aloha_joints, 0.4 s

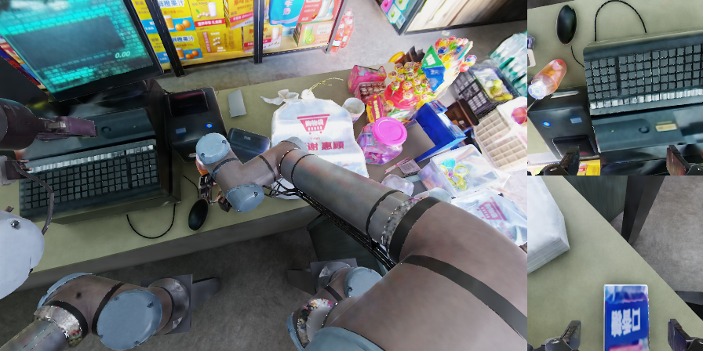R joints 119 -81 121 -121 -94 -27, 318 26 56, -9 -13 -99, -84 55 0, 87. L joints 72 -127 112 -102 -82 -15, 369 341 413, 46 -1 -89, 1 100 0, 88. Camera 83 -11 812, 38 -7 -92, -9 -100 4
[1.265, -2.210, 1.954, -1.772, -1.437, -0.257, 1.00, 2.074, -1.412, 2.107, -2.112, -1.646, -0.466, 0.99]

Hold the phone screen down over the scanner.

[1.265, -2.210, 1.954, -1.772, -1.437, -0.257, 1.00, 2.070, -1.448, 2.054, -2.024, -1.647, -0.467, 1.00]
